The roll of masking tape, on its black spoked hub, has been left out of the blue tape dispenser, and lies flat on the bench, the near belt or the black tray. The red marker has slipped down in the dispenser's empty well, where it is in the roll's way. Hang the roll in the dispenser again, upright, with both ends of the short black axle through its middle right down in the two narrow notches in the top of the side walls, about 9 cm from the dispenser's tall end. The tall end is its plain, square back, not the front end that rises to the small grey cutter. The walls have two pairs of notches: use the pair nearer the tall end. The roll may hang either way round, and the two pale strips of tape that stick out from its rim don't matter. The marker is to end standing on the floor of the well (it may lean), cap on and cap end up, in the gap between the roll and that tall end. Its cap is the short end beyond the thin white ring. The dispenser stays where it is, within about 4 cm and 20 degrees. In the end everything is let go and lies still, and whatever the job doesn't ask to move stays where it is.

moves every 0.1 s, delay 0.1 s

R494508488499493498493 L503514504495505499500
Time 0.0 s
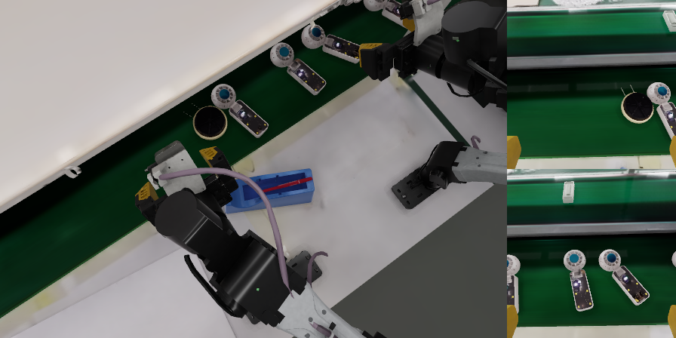C575 R561648355452554569583501556093 L470648290453553571583500555094

R489516476498486497493 L506527507490510498500
R489515475498485497500 L507528507490511498500
R488515471498483497493 L508531510489515498500
R485517468498481497493 L510533513488518498500
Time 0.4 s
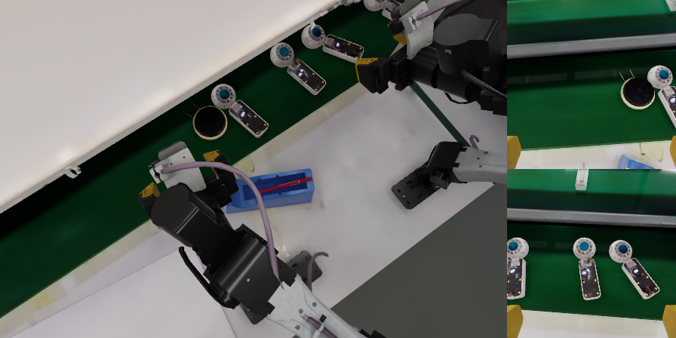C575 R558653349447557562576499565084 L471656291460562567587502550094

R487516472498483497500 L512526512490517499500
R487518472498482497493 L512527513491518499500
R486520470499480497493 L512528513491520499500
R487516473499482498500 L511525512492518499500
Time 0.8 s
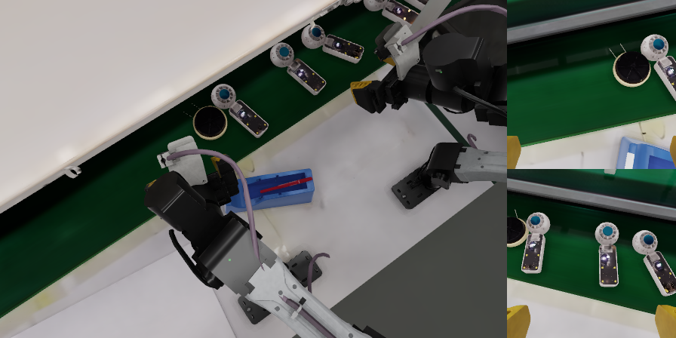C575 R554662339439563548560497580075 L473668295473573563594505534094

R486516472499481498492 L512526514493520499500
R485518470499480499492 L512527516493522499500
R487516473499482499500 L511524514495519499500
R488517471499481499493 L510524516496521499500
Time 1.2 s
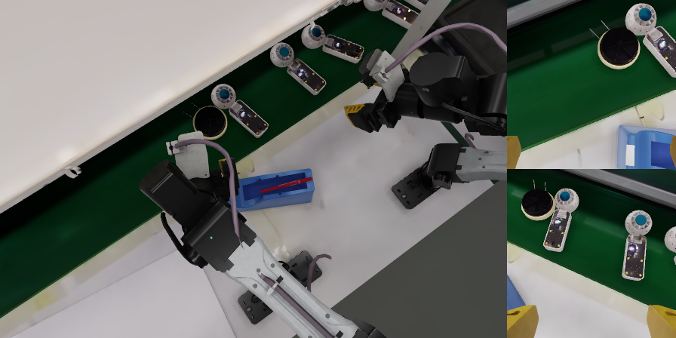C575 R551670331435567536545496589066 L475677298486580559598505518094

R486518468499479499493 L510524519497523499500
R489516472499481499500 L508520519498521499500
R489517470499481498495 L507520522499522500500
R488518467498479499495 L505520525500524501500
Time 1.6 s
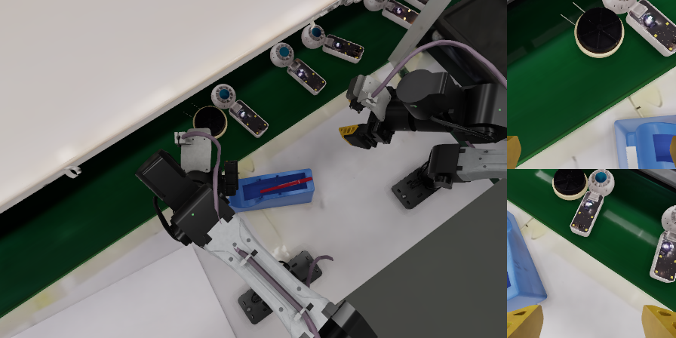C575 R548675324432569524530496595059 L475685302496583556600503502094

R490516470498482499500 L504516523501521501500
R491517468498481498500 L501514527502522501500
R490518464498479498500 L496511534505524502500
R492515469498482498500 L496507532505521502500
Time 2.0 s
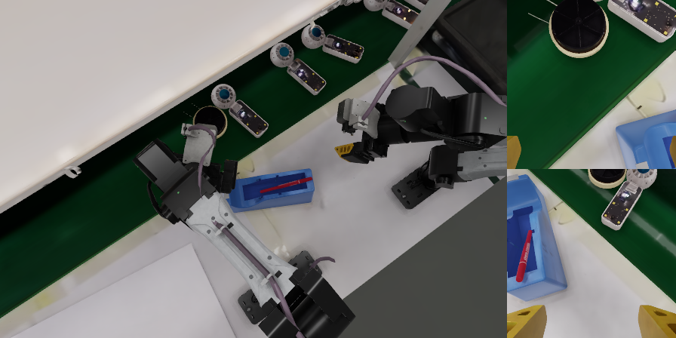C575 R545683314431572508509497600057 L475696308510586550598500480094

R494515468498481498500 L494506534505522502500
R494514465498480498500 L492504539506523503500
R495513467497481499500 L492504537506521503500
R497508478498487500500 L495505533503520502500
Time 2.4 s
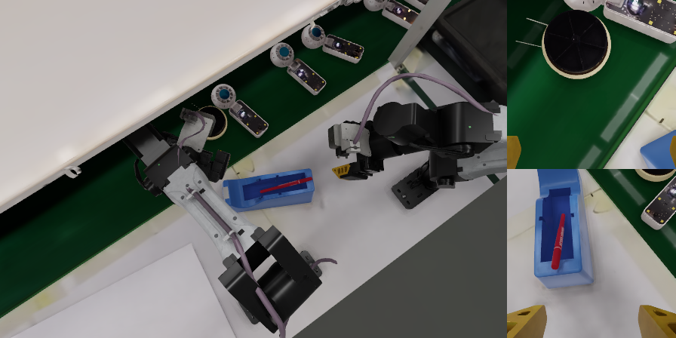C575 R544688305434575496493499600057 L471701317517586548593501464094

R497501487498493501500 L495500531503519501500
R497498492499496501500 L494499531503518501500
R497497494499497502500 L495499527503515501500
R497496495499497502500 L498497521504512501500
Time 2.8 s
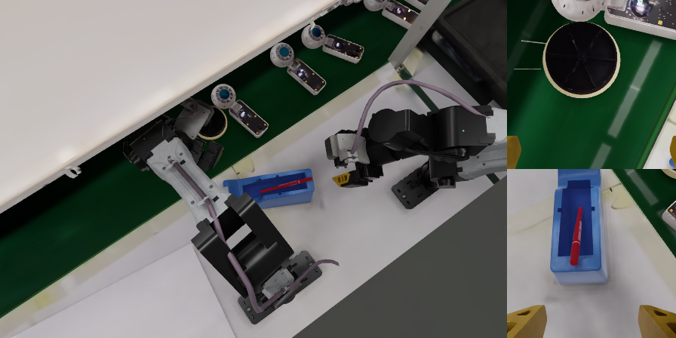C575 R544690304434575493489500599057 L468704324524588542586501449094

R497496495499497502500 L499495519503511500500
R498497495 L500494518501511500500
R498497497 L499495519501511500500
R499498498 L499496518501510500500
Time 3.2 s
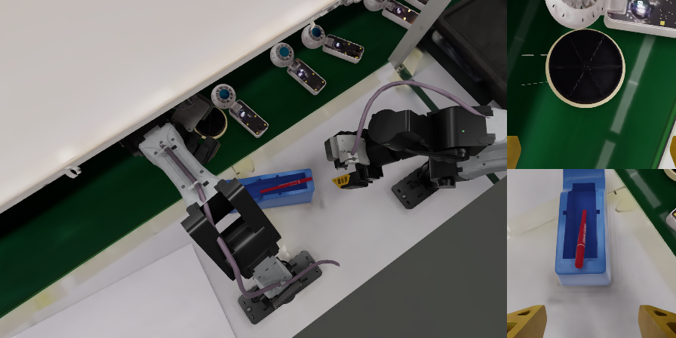C575 R544689302434575491486500599057 L468704328528589537582498442094

R499498500 L498497516501509501500
R499498500 L498497516500509501500
L499497514500508501500
L498498511502506501500
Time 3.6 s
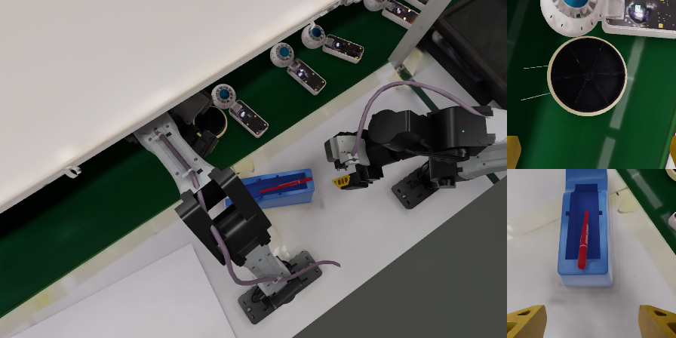C575 R544689302434574490486500599057 L467704330531589533578496437094

L499498508502504501500
R499498501 L500497507502503501500
L500497507502503500500
L500497507502502500500
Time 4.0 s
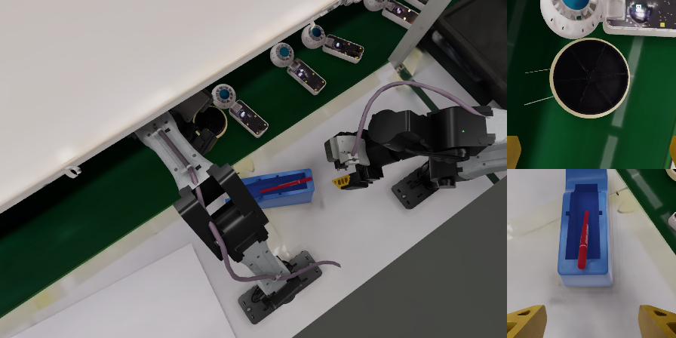C575 R544689302434574490486500599057 L467703331531589533577497436094

L501498505
L501499504
L501499503
L501499502
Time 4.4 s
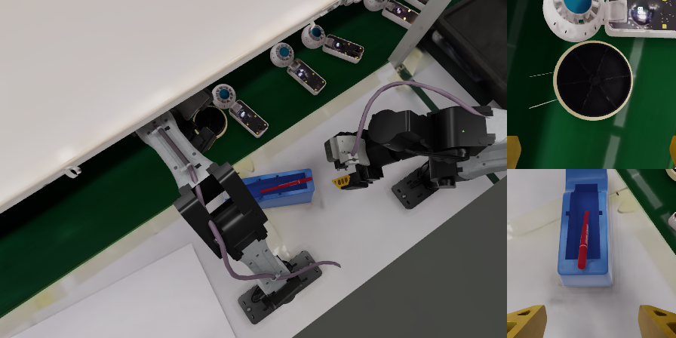C575 R544689302434574490486500599057 L467703332530589533576498435094

L501499501
L501499501
R499498500
hold
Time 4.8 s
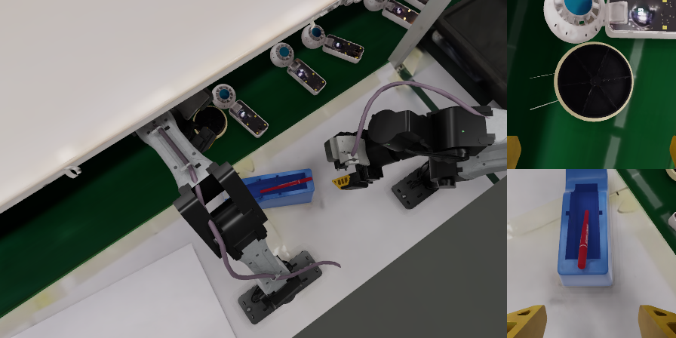C575 R544689302434574490486500599057 L467703332531589533576498435094

hold
hold
hold
hold
R492508496500500500484 L501513501502500502500
